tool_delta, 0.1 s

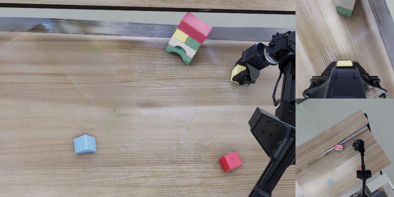R 392 753 456, -25 97 8, 27 -1 96, 29. Camera 779, 21 88 43, 97 -23 0

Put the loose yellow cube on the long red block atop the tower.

R523500461497500515489
